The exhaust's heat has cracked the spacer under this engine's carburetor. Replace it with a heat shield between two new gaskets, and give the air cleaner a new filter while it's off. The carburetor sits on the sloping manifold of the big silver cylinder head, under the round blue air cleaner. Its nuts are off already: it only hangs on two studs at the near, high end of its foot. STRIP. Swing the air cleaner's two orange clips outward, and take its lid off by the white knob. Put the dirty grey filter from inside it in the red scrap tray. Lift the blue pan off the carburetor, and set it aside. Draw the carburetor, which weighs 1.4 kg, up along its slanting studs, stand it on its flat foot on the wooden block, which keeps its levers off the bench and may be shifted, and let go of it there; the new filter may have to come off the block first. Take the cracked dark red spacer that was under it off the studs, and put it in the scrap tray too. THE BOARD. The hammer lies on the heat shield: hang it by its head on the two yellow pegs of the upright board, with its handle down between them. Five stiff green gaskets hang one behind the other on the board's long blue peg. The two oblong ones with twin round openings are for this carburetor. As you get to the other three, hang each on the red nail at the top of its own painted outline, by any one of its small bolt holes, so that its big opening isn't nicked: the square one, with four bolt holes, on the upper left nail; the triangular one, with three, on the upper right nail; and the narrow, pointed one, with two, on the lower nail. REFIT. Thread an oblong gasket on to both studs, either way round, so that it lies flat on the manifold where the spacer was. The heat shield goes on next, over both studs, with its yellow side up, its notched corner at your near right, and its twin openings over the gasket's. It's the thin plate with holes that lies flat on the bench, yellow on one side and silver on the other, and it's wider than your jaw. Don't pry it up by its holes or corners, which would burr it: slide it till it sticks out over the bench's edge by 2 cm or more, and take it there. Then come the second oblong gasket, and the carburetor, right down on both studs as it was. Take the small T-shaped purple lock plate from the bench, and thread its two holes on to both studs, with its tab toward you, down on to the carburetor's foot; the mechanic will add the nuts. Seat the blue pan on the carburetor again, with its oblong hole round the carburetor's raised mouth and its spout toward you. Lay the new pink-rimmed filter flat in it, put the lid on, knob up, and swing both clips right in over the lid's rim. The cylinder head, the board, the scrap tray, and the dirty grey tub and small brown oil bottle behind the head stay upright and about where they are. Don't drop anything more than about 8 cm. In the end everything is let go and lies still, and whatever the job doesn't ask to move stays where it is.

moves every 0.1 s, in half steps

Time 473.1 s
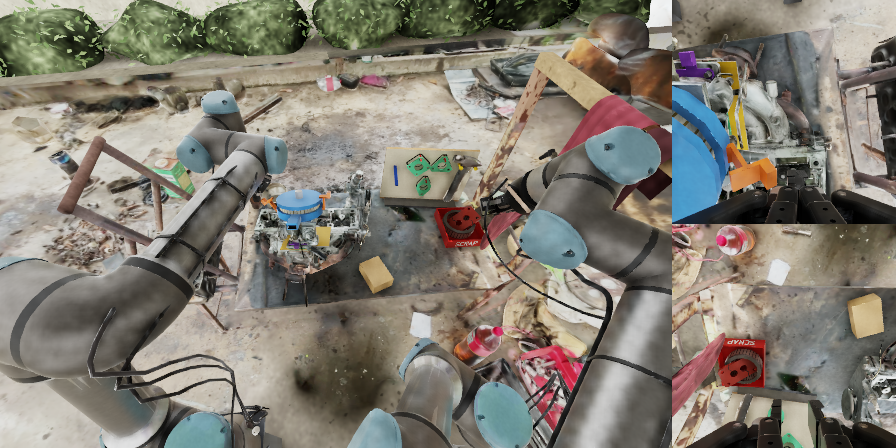C550 R589628363496588548400501490025 L437660407504600503400504505000

L499522488
L507514491
L513508493
L520496498
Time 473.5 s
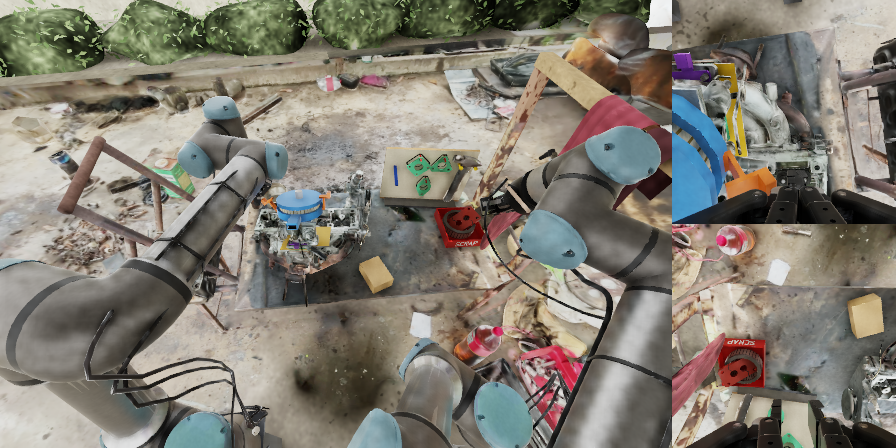C550 R589628363496588548400501490025 L437662406504600503400504505000

L524488502
L528480505
L529474509
L527476509
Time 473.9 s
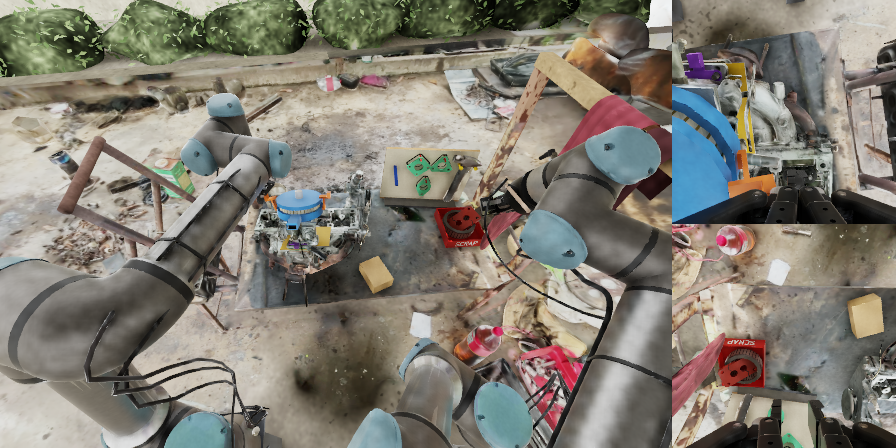C550 R589628363496588548400501490025 L440661406504600503400504505000

L525478508
L520482506
L516486504
L510492503
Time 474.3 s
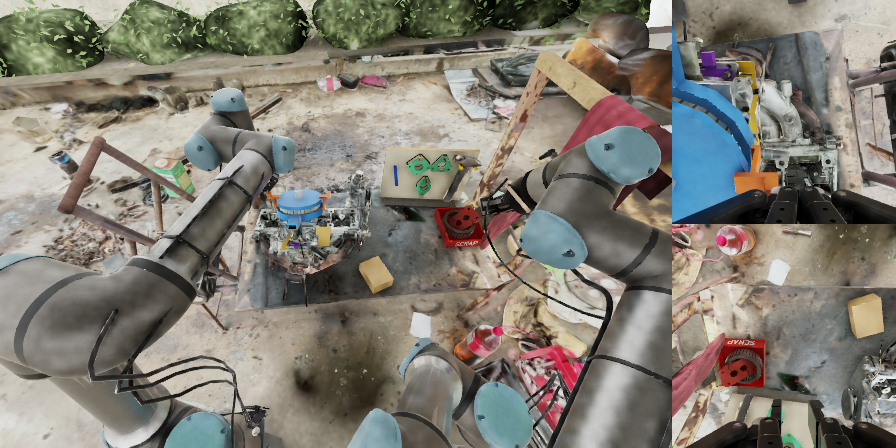C550 R589628363496588548400501490025 L443658407504600503400504505000

L506496501
L504498500
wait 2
L500498502
L496496502
L491486505
L487478511
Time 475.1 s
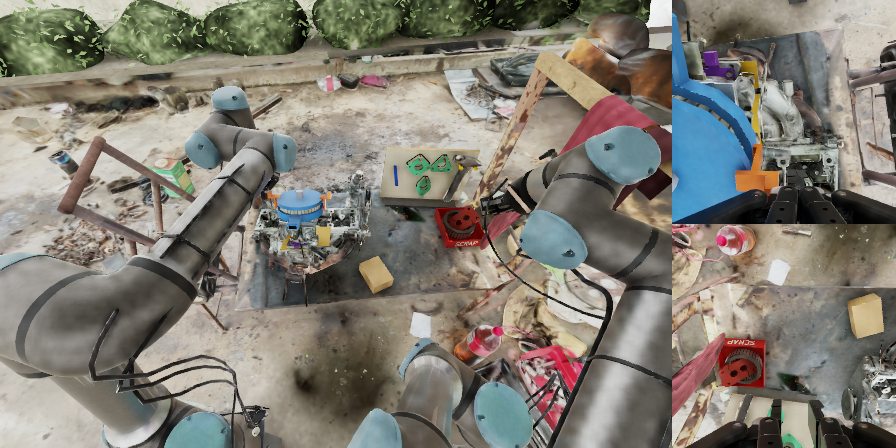C550 R589628363496588548400501490025 L444657407504600503400504505000

L487470515
L486462517
L488460517
L490458517
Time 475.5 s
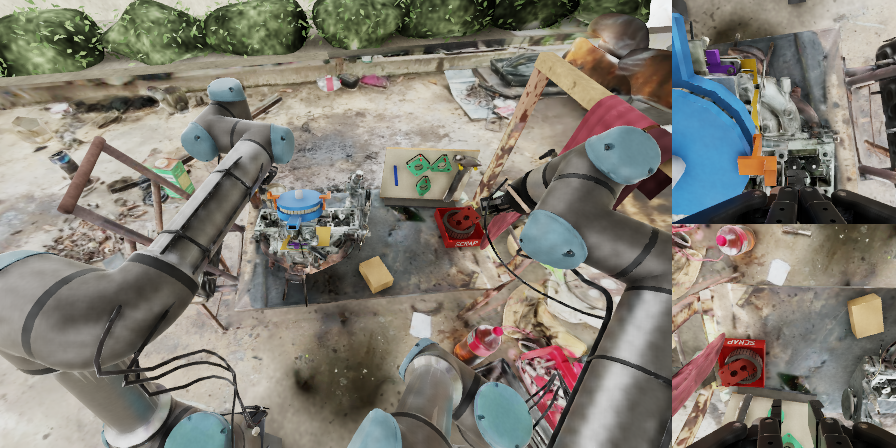C550 R589628363496588548400501490025 L443653409504600503400504505000

L492458517
L493468513
L493478509
L493488505
